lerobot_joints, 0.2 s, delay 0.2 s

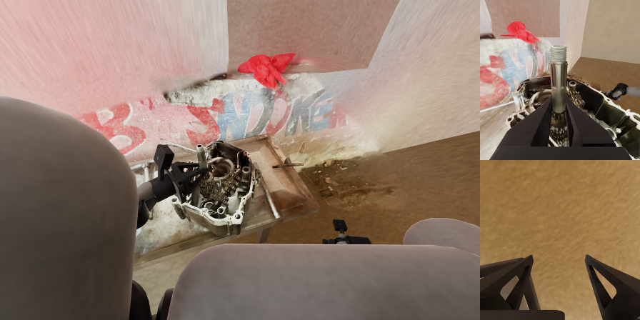R joints 35 21 14 -109 5 56 -2, 290 -358 -269, 24 -20 -95, -14 -98 17, 89. L joints -57 86 -103 -115 51 -49 -12, 373 165 160, 64 -76 -12, -76 -64 1, 21. Torso joints 291. Base. Camera 65 60 516, 69 0 -72, 0 -100 0
{"right_j1.pos": 35.1, "right_j2.pos": 21.0, "right_j3.pos": 14.3, "right_j4.pos": -108.7, "right_j5.pos": 5.2, "right_j6.pos": 55.9, "right_j7.pos": -2.4, "right_grip.pos": 99, "left_j1.pos": -56.8, "left_j2.pos": 86.2, "left_j3.pos": -102.6, "left_j4.pos": -114.8, "left_j5.pos": 50.6, "left_j6.pos": -48.7, "left_j7.pos": -11.6, "left_grip.pos": 23, "t1.pos": 290.7, "forward.pos": 0.0, "left.pos": 0.0, "turn_left.pos": 0.0}

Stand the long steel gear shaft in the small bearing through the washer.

{"right_j1.pos": 35.1, "right_j2.pos": 21.0, "right_j3.pos": 14.3, "right_j4.pos": -108.7, "right_j5.pos": 5.2, "right_j6.pos": 55.9, "right_j7.pos": -2.4, "right_grip.pos": 99, "left_j1.pos": -55.2, "left_j2.pos": 84.6, "left_j3.pos": -102.3, "left_j4.pos": -113.0, "left_j5.pos": 49.5, "left_j6.pos": -50.2, "left_j7.pos": -10.5, "left_grip.pos": 0, "t1.pos": 290.7, "forward.pos": -0.1, "left.pos": 0.0, "turn_left.pos": 0.0}
